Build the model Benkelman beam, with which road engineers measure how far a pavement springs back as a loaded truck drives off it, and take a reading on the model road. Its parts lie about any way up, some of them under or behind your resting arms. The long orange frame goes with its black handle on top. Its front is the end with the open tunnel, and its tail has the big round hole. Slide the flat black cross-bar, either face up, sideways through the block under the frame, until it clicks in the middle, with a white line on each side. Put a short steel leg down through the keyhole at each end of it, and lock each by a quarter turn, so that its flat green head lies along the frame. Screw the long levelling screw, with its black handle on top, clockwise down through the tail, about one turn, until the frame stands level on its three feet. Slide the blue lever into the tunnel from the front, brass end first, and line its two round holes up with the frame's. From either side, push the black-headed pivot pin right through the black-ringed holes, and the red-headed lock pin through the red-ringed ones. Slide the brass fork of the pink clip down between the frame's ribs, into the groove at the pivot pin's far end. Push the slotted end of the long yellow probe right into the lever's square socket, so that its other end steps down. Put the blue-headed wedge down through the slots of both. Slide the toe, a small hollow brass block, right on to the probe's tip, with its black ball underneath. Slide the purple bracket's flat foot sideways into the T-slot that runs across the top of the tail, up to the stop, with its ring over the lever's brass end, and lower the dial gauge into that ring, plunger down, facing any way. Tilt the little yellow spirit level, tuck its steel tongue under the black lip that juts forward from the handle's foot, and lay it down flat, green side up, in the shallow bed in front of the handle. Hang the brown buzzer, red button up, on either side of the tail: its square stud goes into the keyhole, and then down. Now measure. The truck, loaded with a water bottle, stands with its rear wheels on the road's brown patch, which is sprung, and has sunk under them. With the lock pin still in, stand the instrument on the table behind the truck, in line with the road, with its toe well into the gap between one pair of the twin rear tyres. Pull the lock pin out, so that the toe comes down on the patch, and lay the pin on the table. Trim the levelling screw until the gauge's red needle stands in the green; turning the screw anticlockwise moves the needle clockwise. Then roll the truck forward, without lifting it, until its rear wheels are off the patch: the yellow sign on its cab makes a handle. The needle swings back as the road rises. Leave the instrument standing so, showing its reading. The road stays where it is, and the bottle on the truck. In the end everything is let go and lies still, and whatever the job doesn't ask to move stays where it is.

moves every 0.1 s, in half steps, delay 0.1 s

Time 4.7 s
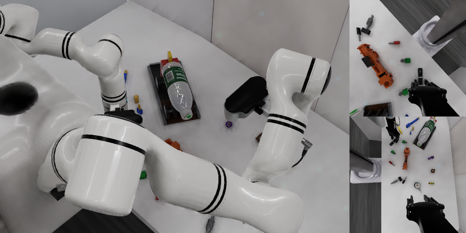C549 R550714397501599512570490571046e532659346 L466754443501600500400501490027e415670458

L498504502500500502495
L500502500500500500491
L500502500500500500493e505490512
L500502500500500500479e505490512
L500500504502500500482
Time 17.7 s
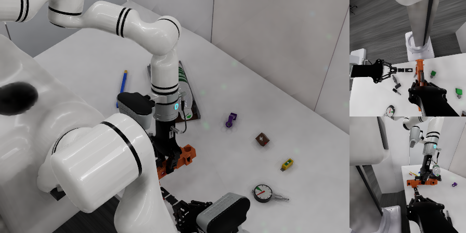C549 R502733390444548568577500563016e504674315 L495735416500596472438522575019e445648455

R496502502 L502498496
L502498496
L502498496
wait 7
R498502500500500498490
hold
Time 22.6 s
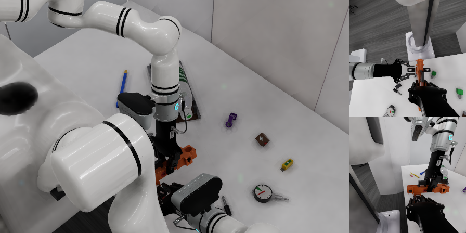C549 R491738402444548568577500563025e499677318 L495734415500596472438523575019e445648455

R506492492
R515484479
R523480471 Le502488506
R523484473 Le502486506
R515488481 L504498502
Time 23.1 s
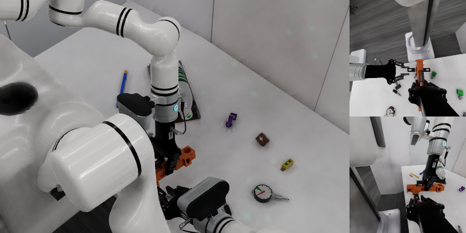C549 R494735398445548568577500563022e500676315 L495735415500596471438522575019e445647455

R505492490 L496498504500494500490
R502496496 L490496507498486502490
L479492517498470504490
L469488526496456504490
L467488530494444506490
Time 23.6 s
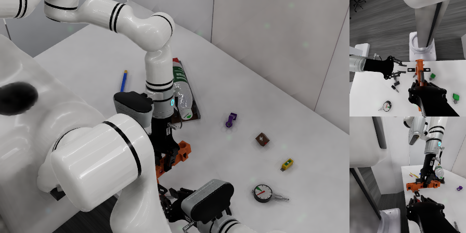C549 R496734397445548568577500563022e501675314 L492733416504595470426522564019e441648460

L468490536494434508490
L477494529494434508490
L485500525492434508490
L499504518492434506490
L507508514492434508490
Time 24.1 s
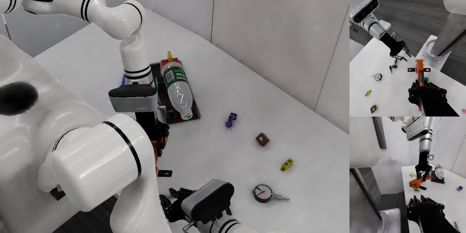C549 R496733397444548568577500563022e501675314 L488731423515595471402518508019e428651469

L516512509492434508490
L520514505492434506490
L528518499492436506490
L538524494492436508490
L552530489490434509490e532532454
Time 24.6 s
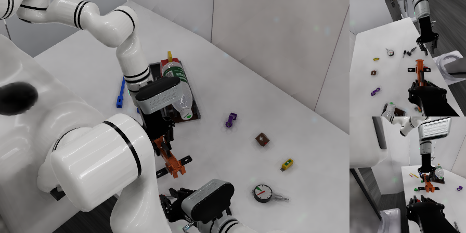C549 R496733397444548568577500563022e501675314 L494733427525594478413512452019e425655468

L563534485492436506490e543528446
L565542479492440508490
L571542474492448506490
L549542477494466504490
L527542481498484502490
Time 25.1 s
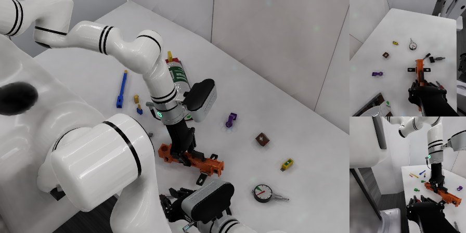C549 R496733397444548568577500563022e501675314 L511743427529595489459502409019e436661453

L511532489e518488491
L506520492e512484505
L504512498
L500512502
L500510498
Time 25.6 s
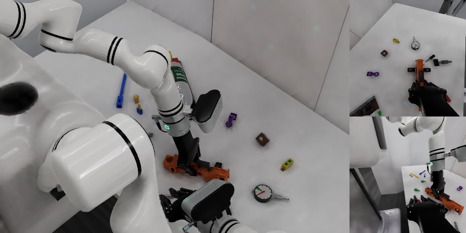C549 R496733397444548568577500563022e501675314 L513749425528595490464501407019e440660450

L500508496
L498506498e505486510
L498504498e505486512
hold
hold
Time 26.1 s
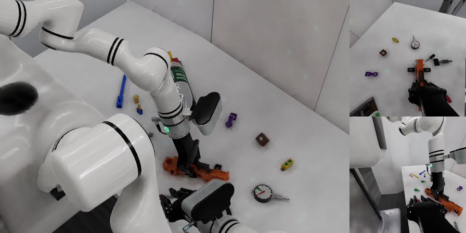C549 R496733397444548568577500563022e501675314 L513751425528595490463501407019e441659450

hold
hold
hold
hold
hold
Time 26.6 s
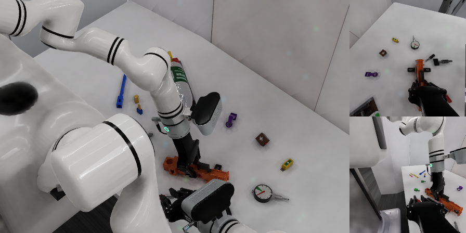C549 R496733397444548568577500563022e501675314 L513751425528595490463501407019e441658450

L500500500500500500514
hold
L500498500
L500498500500500500495
L498492500500500500493e505482514
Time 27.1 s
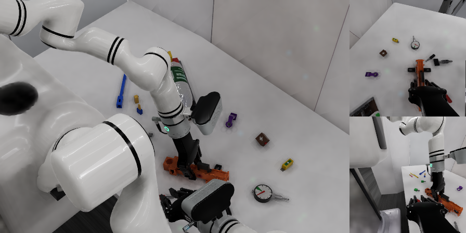C549 R496733397444548568577500563022e501675314 L513751425529595490463501407030e441658451

L496488500498500500495e503478520
L496470504
L490458507
L488464505
L492476506
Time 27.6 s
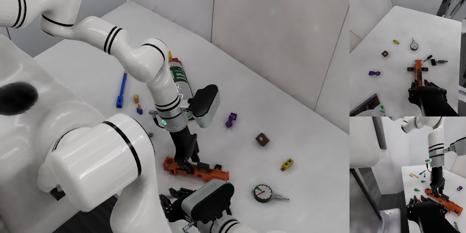C549 R496733397444548568577500563022e501675314 L512745425529595489463500407025e441654456

L492488506504508500500
L490496509506516500500
L481500517512538501500
L475500525516554503500e501474518
L468500536520566503500
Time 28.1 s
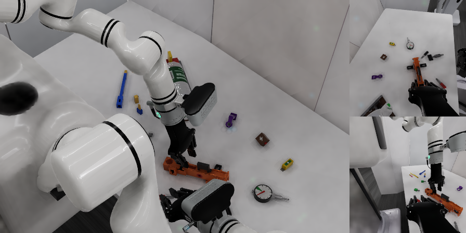C549 R496733397444548568577500563022e501675314 L509743427527596490449505414025e440652458

L466498542522576503500
L462498542522582505500
L462498542520582505500
L462500542518582505505
L462500542516582505505
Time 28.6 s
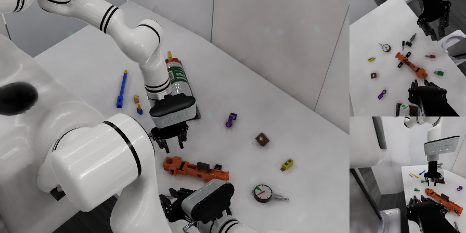C549 R496733397444548568577500563022e501675314 L499743438517598493403515480025e439645464

L462500540514582507500
L460500542514582507500e489496513
L460500542512582507500e487498511
L458502542511582509500
L462502538509576510500
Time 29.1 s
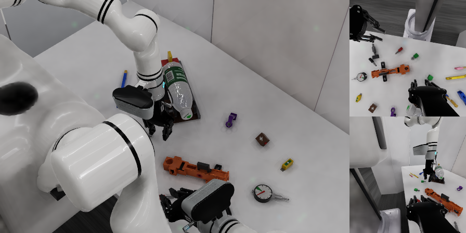C549 R496733397444548568577500563022e501675314 L489743449507600497419507558029e437642467

L466500538507570510500
L475498527504550508500
L483498519502530504500
L492500506500514502500
L496500502
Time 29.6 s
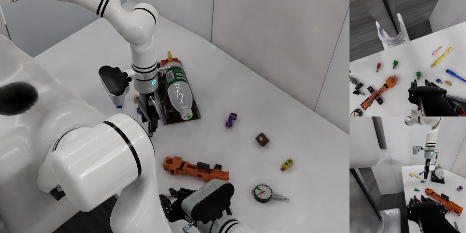C549 R496733397444548568577500563022e501675314 L483743456500600500454500589029e436640469

hold
hold
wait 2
L500510498
L500520498
L498536496
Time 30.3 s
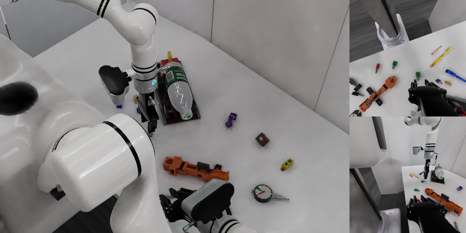C549 R496733397444548568577500563022e501675314 L482744456500600500455500589029e436641469

L498544498
L498540496
L500534496
L500524498
L498514498
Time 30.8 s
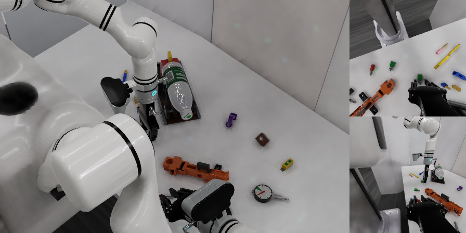C549 R496733397444548568577500563022e501675314 L482753456500600500455500589029e436646466

L498508498500500500495
L498504500500500500495
L500504502500500500491
L500504502500500500493
L500502498500500500477
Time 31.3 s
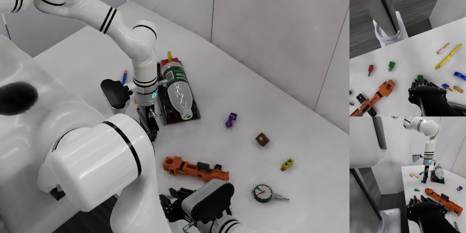C549 R496733397444548568577500563022e501675314 L482755456500600500455500589021e437647465

L500502498500500500480
L500502498500500500483
L500500498500500500483
L500500500500500500483
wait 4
R502496502508496492500 L500492500
R504490506515492483500 L500484500
R511478511532486466500 L502464498498496500490
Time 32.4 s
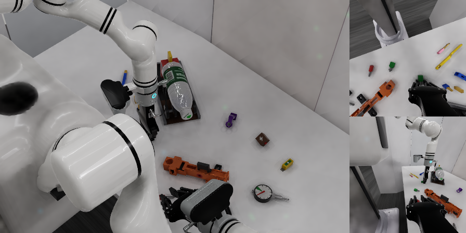C549 R496733397445548568576494565022e501675314 L482754455499600500455500589017e437646465

R517470517546482452500 L504448496498494498490
R517466521547482445500 L515442479490470499490
R517464523549480443500 L524442463482446499490
R519462523549482441500 L535444444476432499490
R519462523547482439500 L535446438472426503490
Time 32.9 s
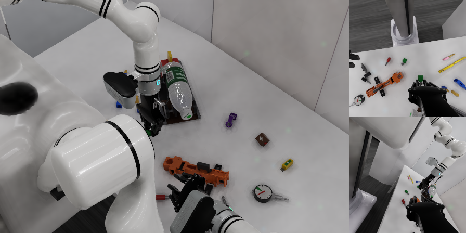C549 R501725401453542577545436562022e496676312 L486742448502599490431508572017e436641468

R517464523543484438500 L537448434468426508490
R519464523543486436500 L537448436468426510490
R510476530533490450500 L537448434469428514490
R500488536524494467500 L535448434467430518490e505512490
R492498534513496483500 L525462451475448515490e504514492
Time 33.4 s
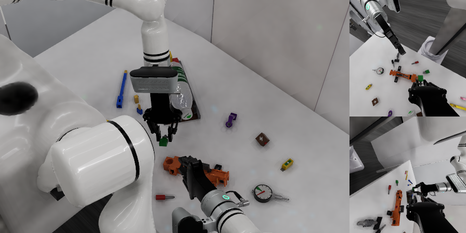C549 R504717407462535585495407536022e491677313 L495728431508594466401512507017e437640468

R489506529 L514478465483466511490
R495506518 L505488484492484504490
R498502508 L502494496
hold
hold
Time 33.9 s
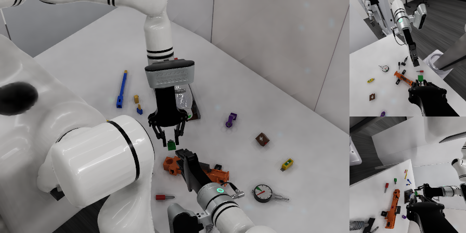C549 R503717412462534586490406533022e490678315 L498724425511590458401505486017e437642467

hold
R495504510
R491508516
R485510527
R484514535500502498500
R484512533e500500500
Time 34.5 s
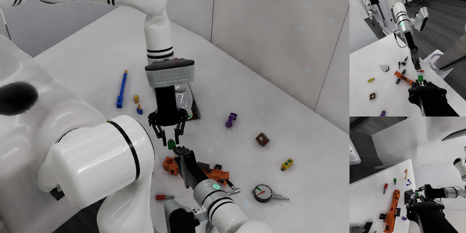C549 R501719416463534586490406533022e489679317 L498724425511590458401505485017e437642467

R487508527e510496493
R499506512
R500504508
R498502504500500502492
R498502504500500502492
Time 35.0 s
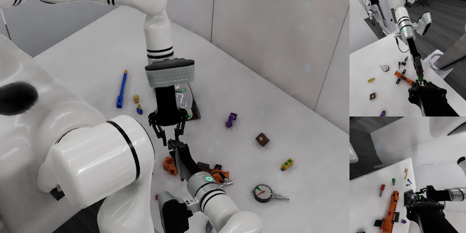C549 R499721420463534587490406533021e490679317 L498724425511590458401505485017e437642467

R498500504500500500490e513494487
R498500504500500500494e515492483
R504502498500500500487
R502502498500500500489
R502502498500500500492
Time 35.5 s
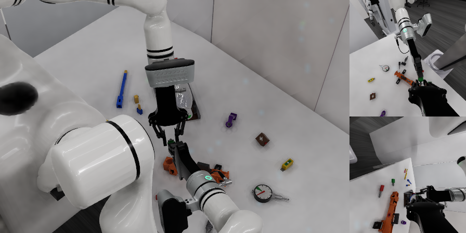C549 R498721421463534587490406532008e492678316 L498724425511590458401505485017e437642467

R502502498498500500492
R502502498498500500492
hold
hold
hold
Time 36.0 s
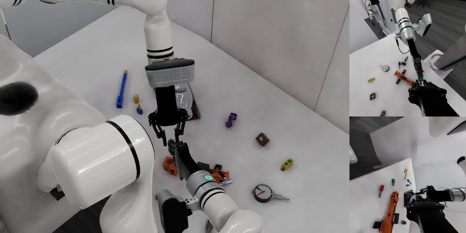C549 R498721421463534586490406533008e492678316 L498723425511590458401505485017e437642467

hold
L500500500500500500514
hold
L500500500500500500505
R496494502
R496494502 L500494502
R498496502e509494489 L498488504
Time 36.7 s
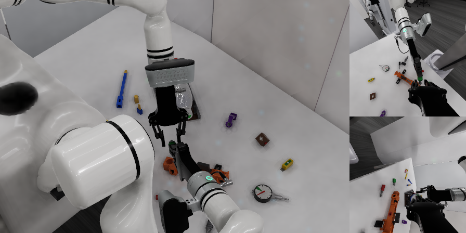C549 R499722421463535586490406533008e492678316 L498723426511590458401505485024e437642467

Re511492487 L499472512
L497460516
L499464516
L499474510
R504498498494504504492 L502492504502508494500
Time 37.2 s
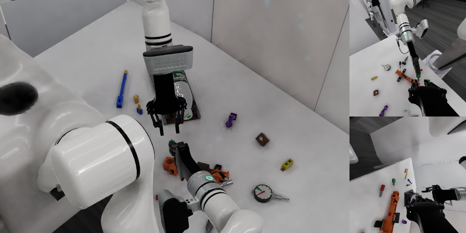C549 R499721421463534586490406533008e494677314 L497717429511590458401505485024e436639469

R512498493487510511492 L504504500503518488500
R531500482467522524492 L508520498511538473500
R543500474452532535492 L512530497516554461500
R556498469446542537492 L514536497522564453500
R556500467444544537492 L516540497525570449500
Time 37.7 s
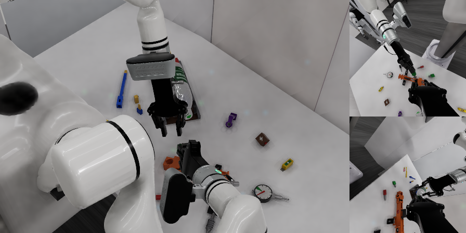C549 R504720419468547583516417553008e497674310 L499719429517590461404524514024e433640471

R537498478465526520492 L508524498514540469500
R539496478467530518492 L508526498517540471505e476530499
R548498469452552535492 L516532495528564457505
R560490469448562531492 L514542491534572452505
R560492467449562527492 L516540493538570452500
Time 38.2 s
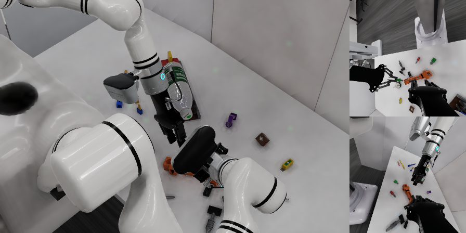C549 R517719411482574565569462562008e510668310 L502729429534589468448546572028e425649472

R558490469453566522492 L516540493542570454500
R560490469455572518492 L518538491544570456500
R555488473459570512492 L518536491546566458500
R555490473462568510492 L516534491546562460500e477530487
R537492484474546505492 L510524491533544472500e483526489
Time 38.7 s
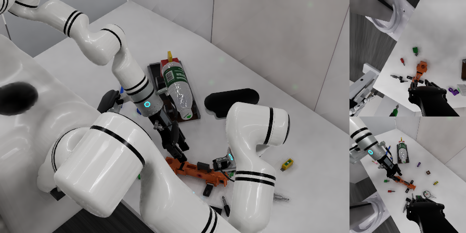C549 R532718402499593536599497510008e525664324 L506739428551583476520516597030e419654471

R522494491484528503492 L506516492519526483500
R506498498492512502492 L506506496508512492500
L502504498
hold
hold
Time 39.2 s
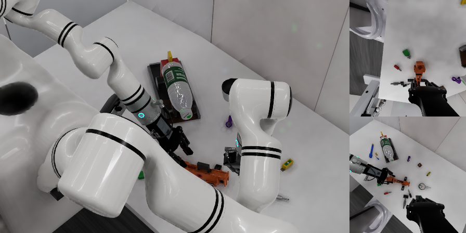C549 R537717400503597526600499491008e529662333 L508742427556580477537501593030e417658469

hold
L506508496
L512516493
L519526489
L523532487
L521528485
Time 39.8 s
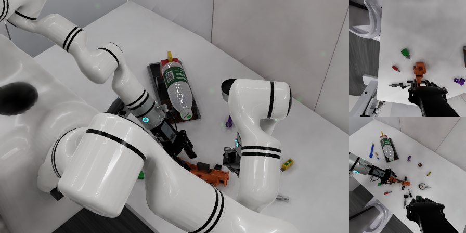C549 R536717400503597526600500492008e530662333 L510746427556580478537500593030e419659467

L519522485
L513514489
L508510492
L504504496500500500495
L502502496500500500495
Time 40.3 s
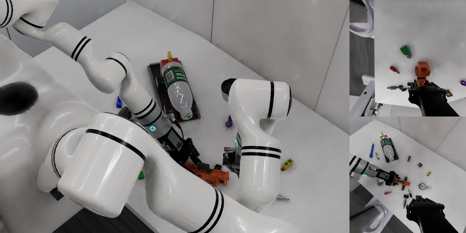C549 R536717400503597526600500492008e530661333 L514750425556580477537501593029e423661464

L502502498500500500491
L502502498500500500493
L500500500500500500476
L500500498500502500479
L500500498500502500482
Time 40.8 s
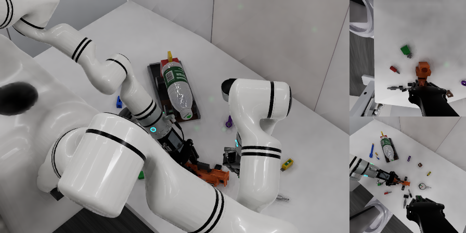C549 R536717400503597526600500492008e530661333 L514751424556580477537501593019e424661463

L502500500500500500481
L500500502500500500481
hold
hold
hold
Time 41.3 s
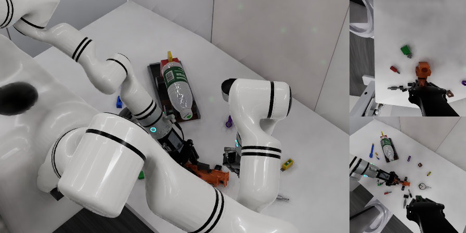C549 R536717400503597526600500492008e530662333 L514751424555580477538501593019e424661463

hold
R498502502 L500492500
R496506504 L500482500
R492510508 L506460496500496500490
R489512513 L510446493
R489512515502502502492 L523442479502486504490
